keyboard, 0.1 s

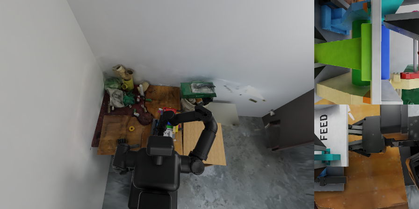R 62 1235 376, -2 100 -8, -98 -1 19, 19. L 107 1354 362, 18 28 94, 98 0 -19, 26. Camera 1424, 2 88 47, 100 -2 0

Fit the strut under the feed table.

R> d1 f1 z3 L> x16
